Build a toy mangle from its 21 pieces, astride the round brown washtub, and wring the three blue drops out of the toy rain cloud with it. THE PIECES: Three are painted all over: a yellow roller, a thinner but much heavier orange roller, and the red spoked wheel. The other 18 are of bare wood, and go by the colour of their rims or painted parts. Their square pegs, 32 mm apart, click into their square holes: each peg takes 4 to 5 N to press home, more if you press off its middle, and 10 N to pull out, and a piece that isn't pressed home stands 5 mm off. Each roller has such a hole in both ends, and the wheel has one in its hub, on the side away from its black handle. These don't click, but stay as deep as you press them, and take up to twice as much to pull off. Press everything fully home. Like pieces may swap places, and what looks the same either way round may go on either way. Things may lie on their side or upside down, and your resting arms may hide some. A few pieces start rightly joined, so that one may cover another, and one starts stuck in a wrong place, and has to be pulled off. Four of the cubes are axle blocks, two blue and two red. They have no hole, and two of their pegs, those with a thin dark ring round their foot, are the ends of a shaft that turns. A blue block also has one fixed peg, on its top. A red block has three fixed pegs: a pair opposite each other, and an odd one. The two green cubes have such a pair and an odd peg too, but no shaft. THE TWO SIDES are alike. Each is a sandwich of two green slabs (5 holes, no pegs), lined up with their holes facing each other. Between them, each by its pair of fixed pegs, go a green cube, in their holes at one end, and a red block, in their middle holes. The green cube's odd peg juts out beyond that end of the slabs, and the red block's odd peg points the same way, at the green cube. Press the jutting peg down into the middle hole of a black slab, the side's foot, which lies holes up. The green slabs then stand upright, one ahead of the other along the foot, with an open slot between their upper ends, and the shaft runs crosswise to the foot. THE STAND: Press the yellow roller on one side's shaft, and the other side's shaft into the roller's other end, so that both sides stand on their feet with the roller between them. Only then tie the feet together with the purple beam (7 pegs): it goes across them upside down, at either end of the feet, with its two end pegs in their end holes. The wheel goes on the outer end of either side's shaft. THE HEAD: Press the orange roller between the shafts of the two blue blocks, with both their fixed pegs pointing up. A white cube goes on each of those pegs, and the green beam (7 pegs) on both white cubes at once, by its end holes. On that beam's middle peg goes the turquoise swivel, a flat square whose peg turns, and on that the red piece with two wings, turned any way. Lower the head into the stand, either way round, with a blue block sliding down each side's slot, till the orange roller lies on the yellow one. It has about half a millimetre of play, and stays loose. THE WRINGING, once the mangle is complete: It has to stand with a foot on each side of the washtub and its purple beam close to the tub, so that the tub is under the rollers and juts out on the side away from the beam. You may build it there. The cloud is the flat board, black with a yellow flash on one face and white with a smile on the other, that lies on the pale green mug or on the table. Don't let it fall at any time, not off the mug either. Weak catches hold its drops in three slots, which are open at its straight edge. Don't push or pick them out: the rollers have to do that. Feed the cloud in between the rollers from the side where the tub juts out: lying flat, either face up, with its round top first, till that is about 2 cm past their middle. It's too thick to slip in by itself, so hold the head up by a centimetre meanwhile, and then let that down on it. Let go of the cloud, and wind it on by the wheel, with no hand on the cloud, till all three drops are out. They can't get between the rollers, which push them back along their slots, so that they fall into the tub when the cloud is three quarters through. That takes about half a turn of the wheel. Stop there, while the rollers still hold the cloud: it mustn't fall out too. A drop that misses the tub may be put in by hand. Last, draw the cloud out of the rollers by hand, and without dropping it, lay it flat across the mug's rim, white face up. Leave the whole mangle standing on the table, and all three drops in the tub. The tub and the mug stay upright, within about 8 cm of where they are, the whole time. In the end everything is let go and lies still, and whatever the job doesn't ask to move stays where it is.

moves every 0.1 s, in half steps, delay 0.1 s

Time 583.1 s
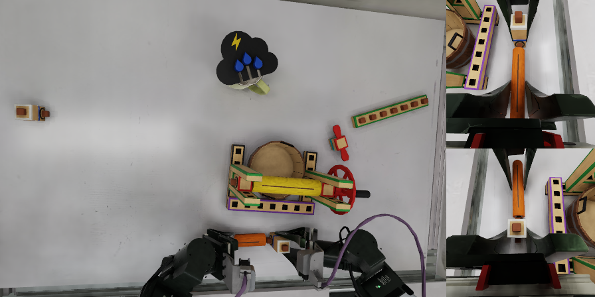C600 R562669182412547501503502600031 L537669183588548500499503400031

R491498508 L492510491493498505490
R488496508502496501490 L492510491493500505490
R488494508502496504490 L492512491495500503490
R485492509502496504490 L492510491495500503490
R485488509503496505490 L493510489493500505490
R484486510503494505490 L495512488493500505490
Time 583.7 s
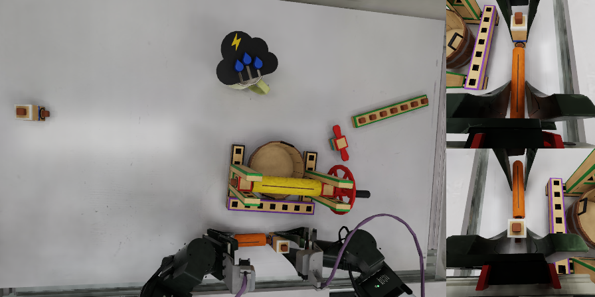C600 R561669182412547501502502600031 L537669183588548500499503400031

R484484510505494507490 L495512488493500505490
R484484510505494507490 L492510491495500503490
R484484510505496507490 L492510491495500503490
R484484510505496507490 L492510491495500503490
R485484511505496507490 L493512489493500505490
R486484514505496507490 L495510488493500505490
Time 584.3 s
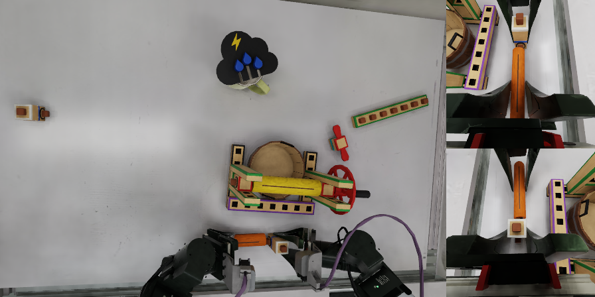C600 R561669182412547500501502600031 L537669183588548500499503400031

R487484513505496507490 L493510489493500505490
R486484514505496507490 L493510489493500505490
R486484514505496507490 L492510491495500503490
R487484513505496507490 L493510489495500503490
R486484514505496507490 L492510491495498503490
R486484514505496507490 L493510489493500505490
R486484514505496507490 L493512489495500503490
R486484514505496507490 L492510491495500503490
R486484514505496507490 L493512489495500503490
R487484513505496507490 L493510489495500503490
R488484511505496507490 L493510489493500505490
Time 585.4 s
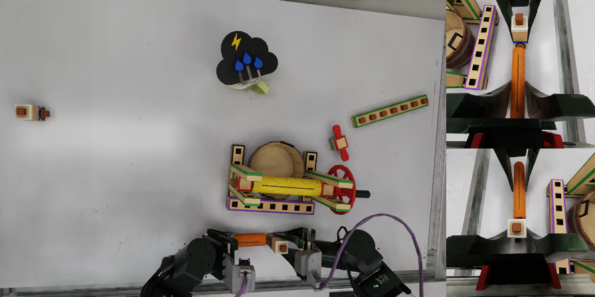C600 R560669182412547500501502600031 L537670183588548500499503400031

R488484511505496507490 L492510491495500503490
R488484511505496507490 L492510491495500503490
R495490512503498505490 L493510489495500503490
R500496513502500504490 L495510488493500505490
R501496511 L495510488493500505490
R498496512 L493510489495500503490
R497494513 L492510491495500503490
R496492515 L492510491495500503490
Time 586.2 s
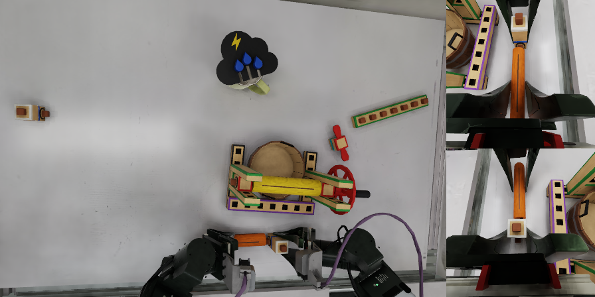C600 R560669182411546499501503600031 L536670183588548500499503400031

R496492515505500504490 L493510489495500503490
R493490512505498504490 L493510489495500503490
R491490511506498505490 L493510489493500505490
R488486511506496505490 L493510489495500503490
R488484511508496506490 L493510489495500503490
R488484511508496506490 L493510489495500503490
R487482510506496508490 L493510489495500503490
R487482510506496508490 L493510489495500503490
R487482510506496508490 L493510489495500503490
R487482510508496506490 L492510491495500503490
R487482510508496506490 L492510491495500503490
R487482510508496506490 L495510491495500503490
R487482510508496506490 L493510489495500503490
R487482510508496506490 L493510489495500503490
R488484511508496506490 L494510492495500503490
R488484511508496506490 L495510491495500503490
R490484510508498506490 L495508491
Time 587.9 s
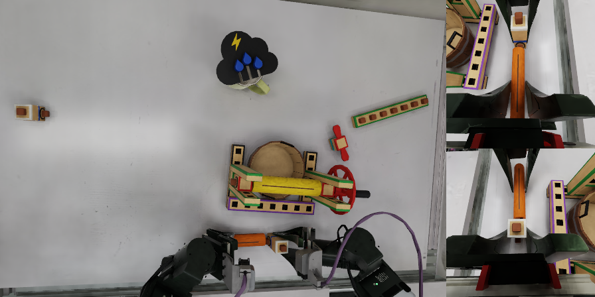C600 R560669182411546499500503600031 L536670183587549500499502400031

R490484510508498506490 L496508492
R490484510508498506490 L496508492
R490484510508498506490 L496508492
R490484510508498506490 L496508492
R490484510508498506490 L496508492
R490484510508498506490 L496508492
R490484510508498506490 L496508492
R490484510508498506490 L496508492
R490484510508498506490 L496508492
R490484510508498506490 L496508492
R495492512506500505490 L495508493
R500498513502502504490 L495508493
R501500514 L496508492
R500498516 L496508492
R498498519 L496508492
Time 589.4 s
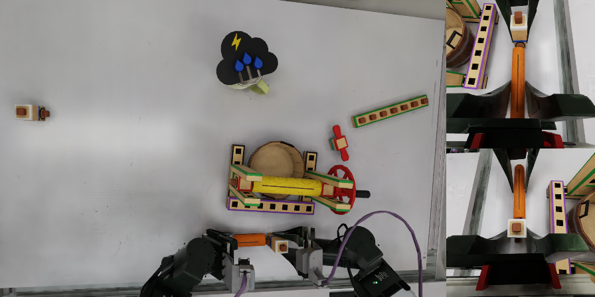C600 R560669182410544498500504600031 L536670183587549500499502400031

R496498517506502502490 L495508493
R493496515506500502490 L495508493
R493496515509500502490 L496508492
R492494516509500502490 L496508492
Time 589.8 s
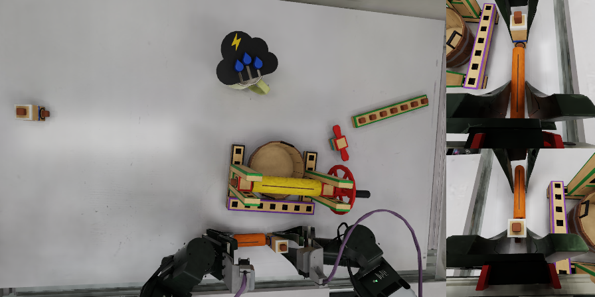C600 R560669182410543497499505600031 L536670183587549500499502400031

R490492515509500505490 L495508493
R489488514509498505490 L495508493
R487486513511498506490 L495508493
R487484510511496506490 L496508492
R487484510511496506490 L496508492
R487484510511496506490 L496508492
R487484510511496506490 L495508493
R487484510511496506490 L496508492
R487484510511496506490 L496508492
R487484510511496506490 L495508493
R487484510511496506490 L496508492
R487484510511496506490 L496508492
R487484510511496506490 L496508492
R487486510511496506490 L495508493
R487484510511496506490 L496508492
R487484510511496506490 L495508493
R487484510511496506490 L495508493
R487484510511496506490 L496508492
R487484510511496506490 L496508492
R494488508511498506490 L496508492
R498492506509500505490 L495508493
R502494504507502504490 L496508492
R507498504507502504490 L496508492
R510500503506504502490 L496508492
R511502506506504502490 L495508493
R511502509506504502490 L496508492
R509502508506504502490 L496508492
R508502506506504502490 L496508492
R508502506506504502490 L495508493
R509502508506504502490 L496508492
R509502508506504502490 L496508492
R508502506506504502490 L496508492
R508502506506504502490 L495508493
R508502506506504502490 L496508492
R508502506506504502490 L496508492
R509502508506504502490 L496508492
R508502506506504502490 L496508492
R508502506506504502490 L495508493
R508502506506504502490 L495508493
R509502508506504502490 L496508492
R509502508506504502490 L496508492
R508502506506504502490 L495508493
R508502506506504502490 L495508493
R503498503503500503490 L496508492
R496494499502498501490 L496508492
R496490507506500502490 L495508493
R499488517507504504490 L495508493
R500486526512504502490 L496508492
R499484533514506501490 L496508492
R498482537516508503490 L495508493
R499480543519508502490 L496508492
R497480544520508504490 L496508492
R497478544520508504490 L495508493
R494478539520506504490 L495508493
R490478531517504504490 L496508492
R492478532517504504490 L496508492
R493480528515502504490 L495508493
R492480522512502505490 L495508493
R492482519512500505490 L496508492
R493484515509500505490 L496508492
R495488509506500502490 L495508493
R495488509506500502490 L496508492
R495488509507500504490 L496508492
R494488511507500504490 L496508492
R495488512507500504490 L495508493
R497488510507500504490 L496508492
R495488509507500504490 L496508492
R497488510506500502490 L496508492
R495488512506500502490 L496508492
R494488511507500504490 L495508493
R494488511507500504490 L496508492
R497488510507500504490 L496508492
R497488510507500504490 L496508492
R494488511507500504490 L495508493
R500492510504502501490 L495508493
R504496508502504501490 L496508492
R508498506 L496508492
R510498510 L496508492
R510498510502506501490 L495508493
R508498509 L495508493
R508498509 L496508492
R509498508 L496508492
R509498508 L495508493
R509498508 L496508492
R509500505 L496508492
R509500505 L496508492
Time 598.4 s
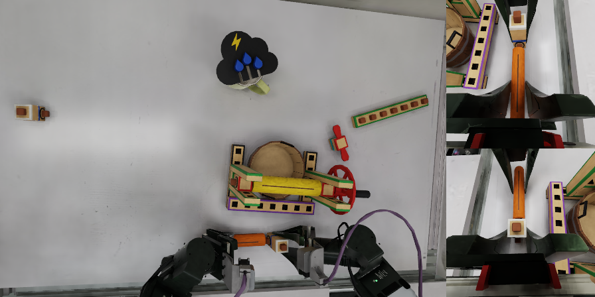C600 R560669183410543498500504600031 L536670183587549500499502400031

R509500505 L495508493
R509500505 L496508492
R509500505 L496508492
R509500505 L495508493
R508504499 L495508493
R507506495 L496508492
R507506495 L496508492
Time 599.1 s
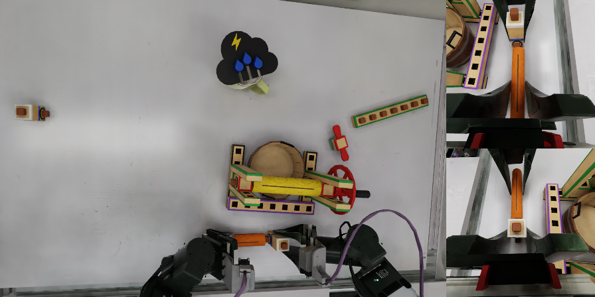C600 R560668184409542499500503600031 L536670183587549500499502400031

R508506496 L496508492
R508506496 L495508493
R507506495 L495508493
R507506495 L496508492
R507506495 L496508492
R511508496 L496508492
R513508497497504495490 L495508493
R513508497497504495490 L496508492
R511510496497504495490 L496508492
R511510493497502495490 L495508493
R512512492495502493490 L496508492
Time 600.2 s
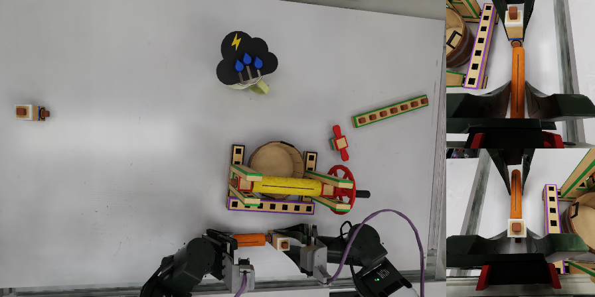C600 R560667184409541500501503600031 L536670183587549500499502400031

R512512492495502493490 L496508492
R512512492495502493490 L496508492
R510512490495502493490 L496508492
R510512490495502493490 L495508493
R510512490495502493490 L495508493
R510512490495502493490 L495508493
R510512490494502495490 L495508493
R510512490495502493490 L495508493
R510512490494502495490 L495508493
R510514490492502494490 L496508492
R510514490492502494490 L496508492
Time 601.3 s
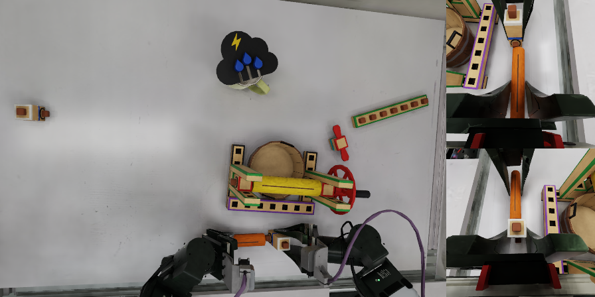C600 R560667185409541500501502600031 L536670183587549500499502400031

R510514490492502494490 L496508492
R510514490492502494490 L495508493
R510514490492502494490 L496508492
R510514490492502494490 L495508493
R510514490494502495490 L496508492
R508512491495502493490 L496508492
R506510492 L495508493
R505510494 L495508493
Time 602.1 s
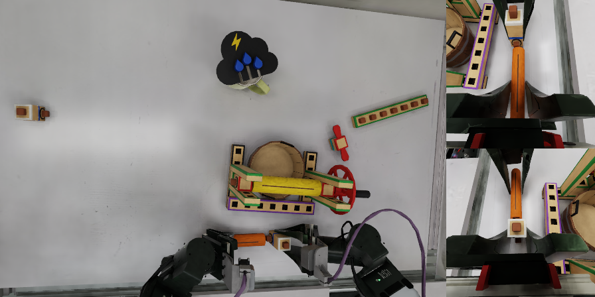C600 R561667184409542500501504600031 L536670183587549500499502400031

R504510495 L495508493
R504512495 L495508493
R504512495 L495508493
R504512495 L495508493
R504512495 L496508492
R504512495 L496508492
R504510495 L495508493
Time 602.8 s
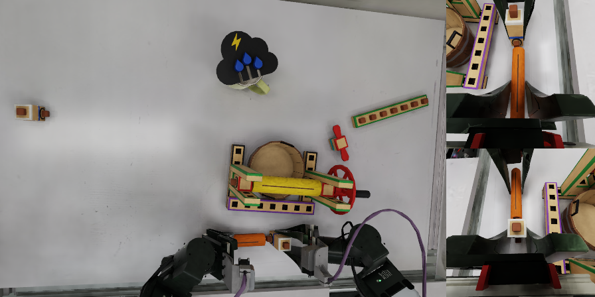C600 R561667184409542500502504600031 L536670183587549500499502400031

R504510495 L495508493
R504508495 L495508493
R502506494 L496508492
R502506494 L496508492
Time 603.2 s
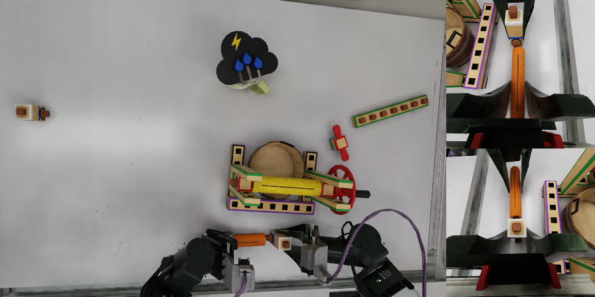C600 R562668184410543501502504600031 L536670183587549500499502400031

R502506494 L495508493
R502506494 L495508493
R502506494 L496508492
R502506494 L496508492
R502506494 L495508493
R502506494 L495508493
R502506494 L496508492
R502506494 L495508493
R502508494 L495508493
R501510496496500499490 L495508493
R496508492496498499490 L496508492
R492508488497494500490 L496508492
R490508487497494500490 L495508493
R492508488 L495508493
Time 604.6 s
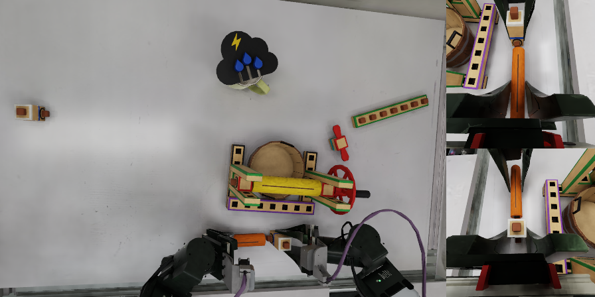C600 R562668184410543500502504600031 L536670183587549500499502400031

R495506491 L495508493
R497504495 L496508492
R497504495 L496508492
R497506495 L495508493
R497506495 L495508493
R497506495 L495508493
R497504495 L495508493
R497506495 L496508492
R497504495 L496508492
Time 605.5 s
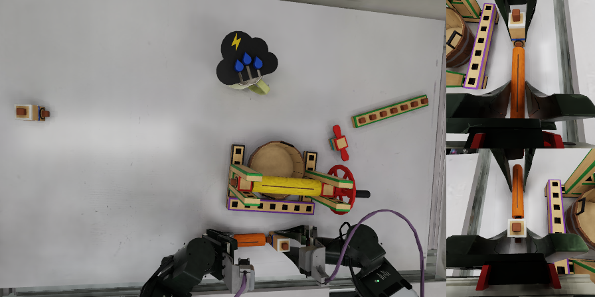C600 R561669183410544499501505600031 L536670183587549500499502400031

R497504495 L495508493
R497504495 L495508493
R497504495 L495508493
R495502496 L496508492
R497504495 L495508493
R498504496 L495508493
R498504496 L495508493
R497502495 L496508492
R494502495 L496508492
R491502495 L495508493
R490502497497496500490 L495508493
R492502501 L495508493
R489502504 L495508493
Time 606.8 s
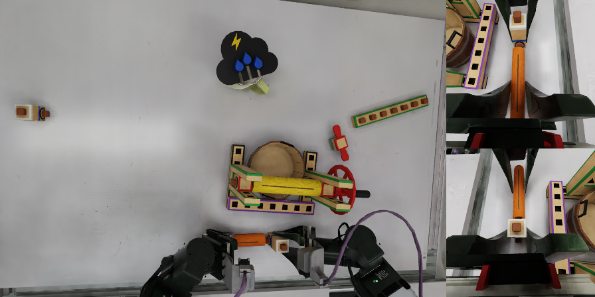C600 R560669182410543498500504600031 L536670183587549500499502400031

R489502504 L495508493
R488500505497496500490 L496508492
R486502504 L496508492
R483502504 L495508493
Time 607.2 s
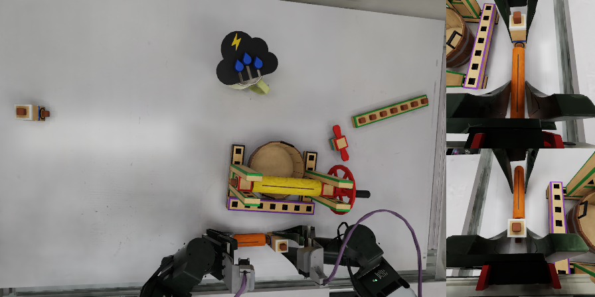C600 R560669183410543497499504600031 L536670183587549500499502400031

R485502503 L495508493
R485502503 L495508493
R485502503 L496508492
R485502503 L496508492
R483500504 L495508493
R483500504 L495508493
R483502504 L495508493
R483502504 L496508492
R483502504 L496508492
R483502504 L495508493
R483502504 L495508493
R483502504 L496508492
R483502504 L495508493
R483502504 L495508493
R483500504 L495508493
R488486527512502502490 L503500490497504500490
R491472549525508505490 L511492486497508495490
R490468559529510506490 L511492483497508495490
R487462570533512507490 L511492480495510493490
R481456570536510509490 L514488480496512492490
R475450568538508510490 L516486480496512492490
R471448561537504512490 L520482482499512489490
R469448550531500515490 L523478485500514487490
R474456541525500513490 L519482490500510490490
R476462535522498511490 L515484491502508491490
R479466529518498510490 L512486495501506493490
R480470525516498508490 L511488496501506493490
R482474522514498509490 L510490498502504494490
R483478517511498506490 L507490501501502496490
R484482513508498506490 L506492502
R487486510505498504490 L505494504503500497490
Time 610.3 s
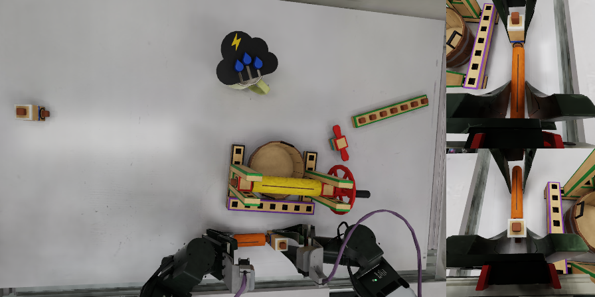C600 R560669184410543499500502600031 L536670183587549501499502400031

R487486510503498505490 L505494504
R487486510505498507490 L505494504
R487484510506498505490 L505494504
R487484510506498505490 L505494504
R488484511506498505490 L505494504
R488484511506498505490 L505494504
R487484510503498505490 L505494504
R487484510505498507490 L505494504
R487484510506498505490 L505494504
R488484511506498505490 L505494504
R488484511506498505490 L505494504
R488484511506498505490 L505494504
R487484510505498507490 L505494504
R488490495499494504490 L510490500504504495490
R488494480493490505490 L514488499504506495490
R480486484498488509490 L521478499506508489490
R472476487503484513490 L528468500510512485490
R461464491507482516490 L538454500514516480490
R450452495513478521490 L548442501516520474490
R442440499518474525490 L556430502520524470490
R433430502523472529490 L562420499524528465490
R431428505524472530490 L564418501525528463490
R428424506526472532490 L564416501525528463490
R430424507524472530490 L564416501525528463490
R431424508524472530490 L564416501525528463490
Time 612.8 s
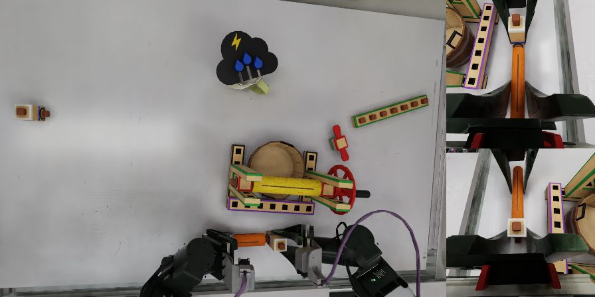C600 R559669183410544498499502600031 L536670183587549501500502400031

R443440510519478524490 L550434502518522471490
R453452510515482520490 L540448505516516477490
R460462511513486516490 L533458504512512482490
R463466511511488515490 L530462504511512483490
R467472509508490512490 L525470505509510486490
R471478510506492508490 L520476504506508489490
R474482510505492507490 L516482503506506492490
R475486508503494505490 L513484503505504494490
R478490508502494504490 L510488503504504495490
R482494506502496501490 L507494501503502497490
R485498506500498500490 L503498500500500500490
R486498507 L502500501
R486498507
R486498507
R486498507
R486498507
R486498507
R486498507
R486498507
R486498507
R486498507
R486498507
R486498507
R486498507
R486498507
R484492497499494504490 L508492499503502497490
R483484489501490508490 L517486498505506494490
R468462492507484516490 L527470499509510486490
R451442493515476525490 L537456502514514480490
R439424496523472532490 L546444501517518476490
R429406499531466538490 L553432502520522470490
R425400500532466539490 L556430502521524468490
R421396502535464542490 L558426501522524467490
R421396505535464542490 L558426501521524468490
R421394505535464542490 L557426503521524468490
R431410505531470535490 L542448503516516477490
R440424507526474532490 L527466504510510485490
R440424507526474532490 L526468506510510485490
R450440508521480525490 L517478504506506489490
R457452509518484520490 L512488502504504495490
R460454508516484518490 L512488502504504495490
R464464506513486516490 L509492502503502497490
R469470506511488512490 L506494502
R473476504508490509490 L504498501501500498490
R476482504506492508490 L502500501
R479484504505492507490 L502500501500500500490
R482488503503494505490
R486494501503496503490
R489498501500496500490
R490500500
R490500500
R490500500
R489500501
R490500500
R490500500
R490500500
R490500500
R490500500
R490500500
R490500500
R490500500
R490500500
R490500500
R493500499500498500490 L502498501500500500514
R497500500500500500490 L502498501500500500508
L502498501500500500507
L507488511505498497500
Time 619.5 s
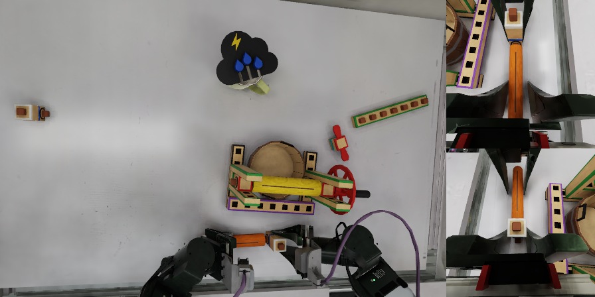C600 R559669183410544498499502600031 L535671182586550499499499400040

L507484514507498495500
L507484514507498495500
L507484514507498495500
L507484514507498495500
L507484514507498495500
L507484514507500495500
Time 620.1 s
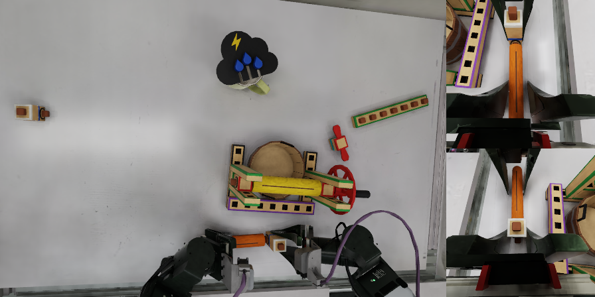C600 R559669183410544498499502600031 L535672181586551499499499400040

L507484514507500495500
L507486514507500495500
L507486514507500495500
L508486512507500495500
L508484512508500496500
L507484514508500496500
L507486514508500496500
L507486514508500496500
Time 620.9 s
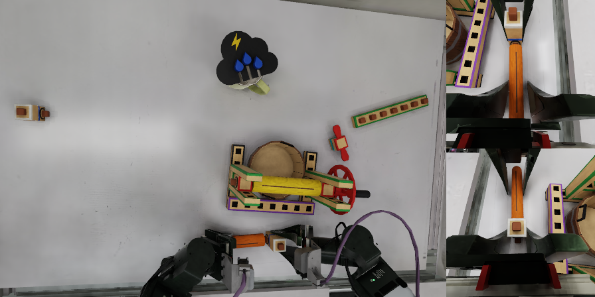C600 R559669183410543498498502600031 L535671181586550499500498400040

L507486514508500496500
L507486514508500496500
L507486514508500496500
L507486514508500496500
L507486514507500495500
L507488514507500495500
L505490512505500497500
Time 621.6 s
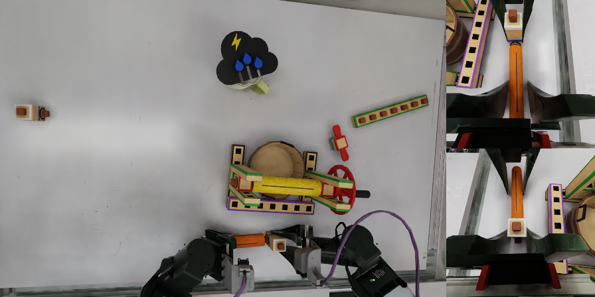C600 R559669183410543498498502600031 L536671181587550499500499400040

L505490512505500497500
L505490512505500497500
L507490511505500497500
L507490511505500497500
L507490511505500497500
L505490512505500497500
L505490512505500497500
L505490512505500497500
L507490511505500497500
L507490511505500497500
L507492511505500497500
L507492511505500497500
L505492509
L505492507
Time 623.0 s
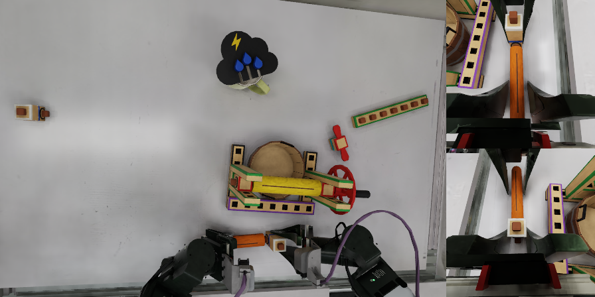C600 R559669183410543498499502600031 L536671182587550500500500400040

L504494508
L504494508
L504494508
L505494507
L505494507
L505494507
L504494508
L505494507
L503496505
L503496505
L502496507503500500478
L503496505503500500478
L503496505503500500485
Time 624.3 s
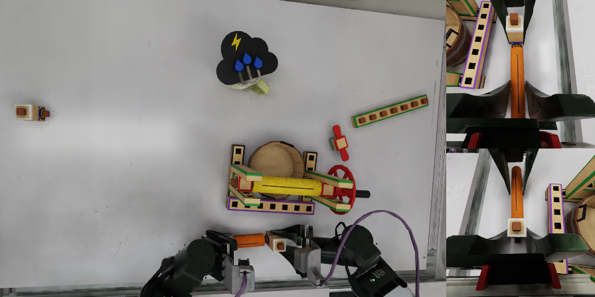C600 R559669183410543498499502600031 L536670182587549500500501400032

L503496505501500498487
L502496507501500498487
L503496505501500498487
L503496505
L505496504
L503496505
L503496503
L505496504
L503496503
L505496504
L503496505
L503496503
L503496505
L505496504
L505496504
L505496504
R490490500505496504490 L512486505505504494490
R480480502506492508490 L520476504507508488490
R468462505513486516490 L533458507512512482490
R455446504518482522490 L544440510519516474490
R444430506524476530490 L552428509523520469490
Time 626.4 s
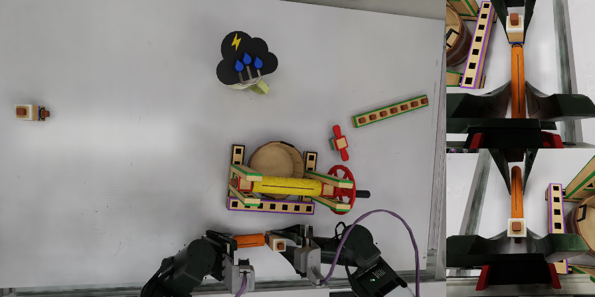C600 R559669183410544498499502600031 L536670182587549500500501400031

R432414507531472535490 L559416510525524463490
R430410507532470537490 L562412509526526462490
R424404508534468538490 L563410508527526460490
R424406508534468538490 L563410508527528460490
R425406506534468541490 L563410508529528462490
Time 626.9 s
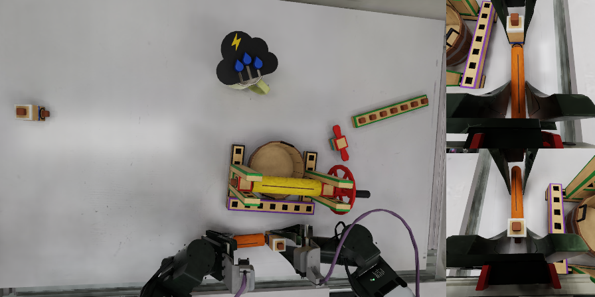C600 R559669183410544498499503600031 L536670182587549501500500400031

R441426509526476532490 L551426511524522468490
R465450508518486522490 L539444509517516476490
R475462508514490517490 L532452508515514479490
R475462508514490517490 L532452508515514479490
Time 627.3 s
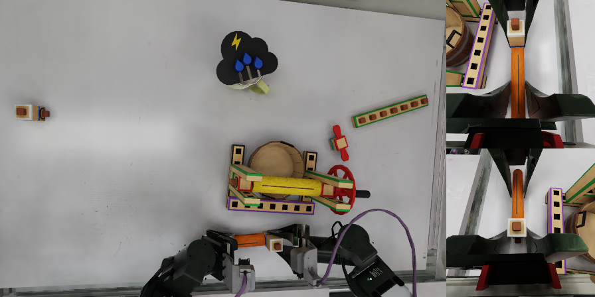C600 R557669183410543496496501600031 L536670183587549501501501400031

R482470506510492513490 L525462507511510483490
R486478504507494511490 L521472506509508486490
R489484504506496508490 L516478505508506491490
R492488504505496507490 L512484505506506492490
R492488504505496507490 L512484505506506492490
R496492502503498505490 L507488504504504495490
R499496502502500504490 L504492501503502497490
R503498500502500501490 L502498501501502498490
R506502499500502500490 L497502500499500502490
R506504499 L497502500
R504504498
R504504498
R504502498
R504502498
R504502498
R504502498
R504502498
R504502498
R504502498
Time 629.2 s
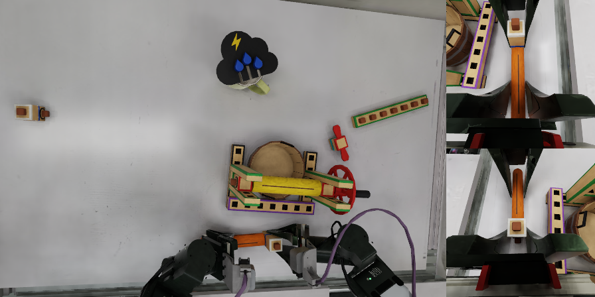C600 R557669183410544496496501600031 L536670183587549501501501400031

R504502498
R504502498
R504502498
R504502498
R501502496 L501502498490500500490
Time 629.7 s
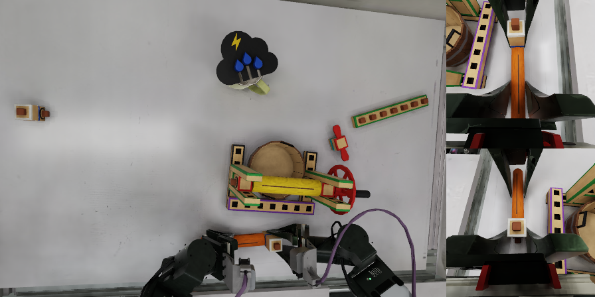C600 R557669183410543496496501600031 L536670183587549501500501400031

R497500495500498500490 L502500501483500499490
R497500495 L502500501476500498490
R495498496 L500500500471500497490
R495498496 L500500500478500498490
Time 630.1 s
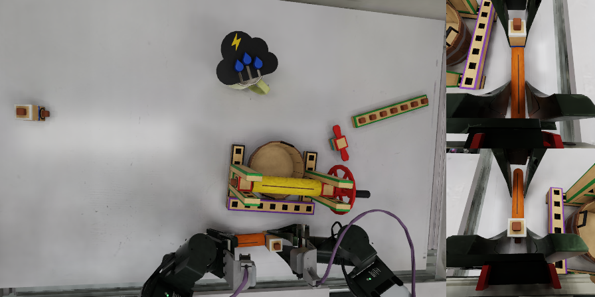C600 R557669183410543497497501600031 L536670183587550497500495400031

R495498496 L500500500486498499490
R495498496 L501500498491498498490
R495498496 L501500498493498499490
R497498497 L501500498493498499490
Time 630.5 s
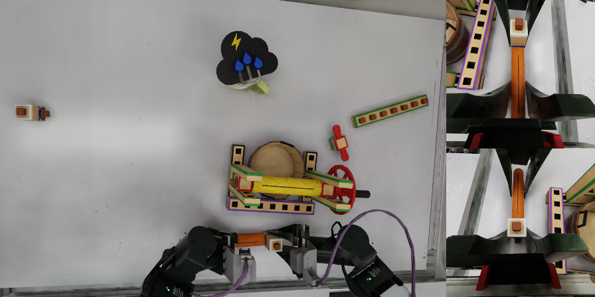C600 R557669183410543497497501600031 L536670183587550494499490400031

L501500498493498499490
R500500500 L501500498496500499518
R503500503500502500490 L504500498500502500518
L503500497500502500516
L504500498
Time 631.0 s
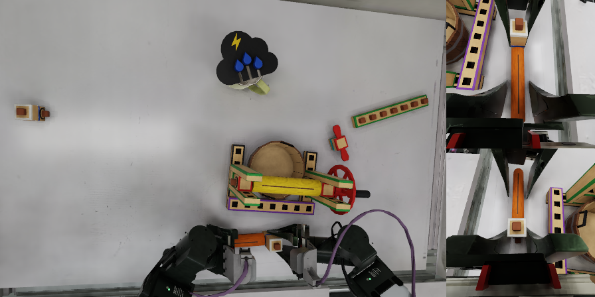C600 R557669183410543497497501600031 L536670183587550494499489401047

L496494502501498498505
L491490505501498498505
L481478508
L473468511
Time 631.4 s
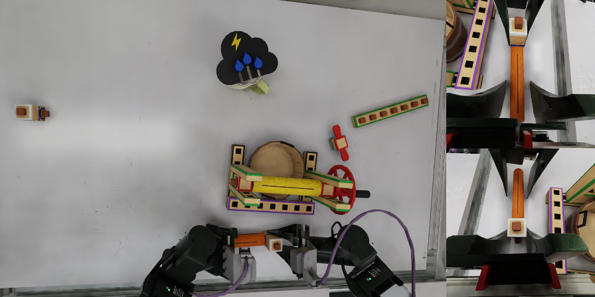C600 R557669183410543497497501600031 L536670183586550494499488401052

L464460519
L459458518
L452464518501496498500
L448470517500492500500
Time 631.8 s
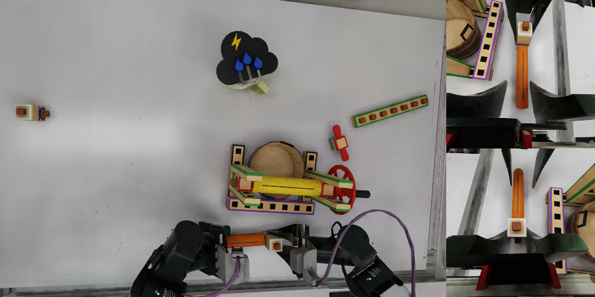C600 R557669183410543497497501600031 L531665187587550497502490401052

L445472520500476500500
L444474527501464498500
L447474534501454498500
L442488536497446500500
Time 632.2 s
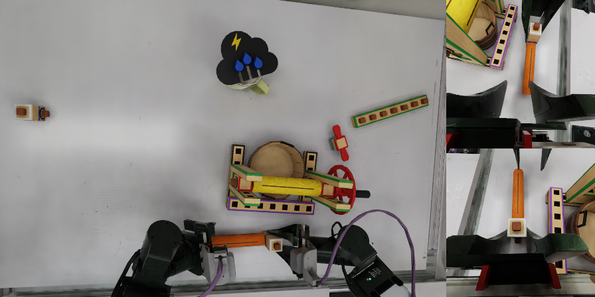C600 R557669183410543497497501600031 L523659192587549508513493401052

L442498543496442502500
L438502550496438502500
L437502557497434503500
L436500562499432504500
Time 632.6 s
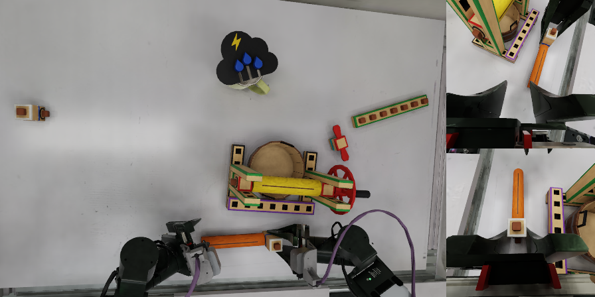C600 R557669183410543497497501600031 L516656196583548528537491407052

L437500565500432503500
L433500566502430504500
L430502567503430503500
L429502568503428503500
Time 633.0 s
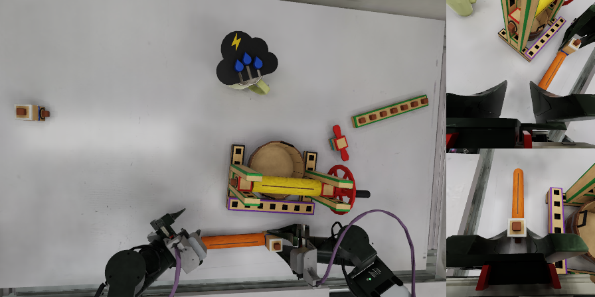C600 R557669183410543497497501600031 L508655204572549549561491421052

L430500569504428501500
L430498569506428502500
L427496570506428502500
L426498568506428502500
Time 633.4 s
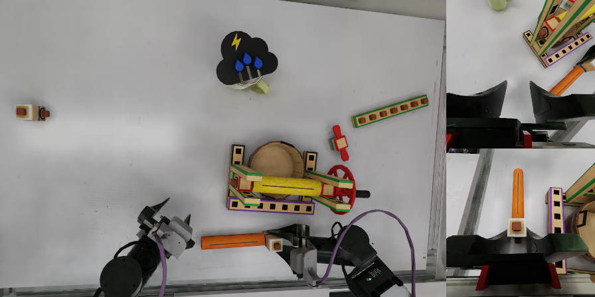C600 R557669183410543497497500600031 L501654212555550567580492441052

L423500569506426502500
L423492572507426504500
L428484573510428503500
L430474572516434503500
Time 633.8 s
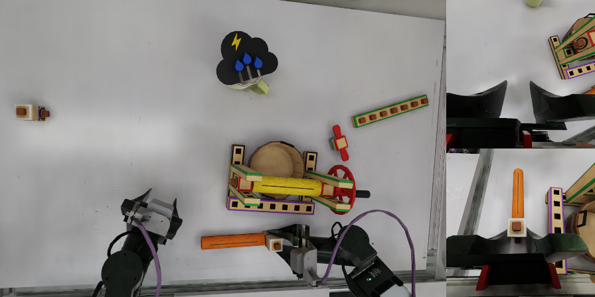C600 R557669183410543497497500600031 L492657218532554578594493467052

L441468566519442502500
L447468558519450502500
L454468550517456501500
L459468547517462501500
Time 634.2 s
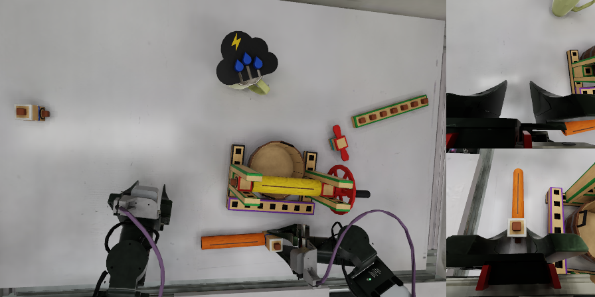C600 R557669183410543497497500600031 L486658224513555583599495488052

L463468542517466501500
L465472539516468500500
L470472537516470500500
L472472534514474501500
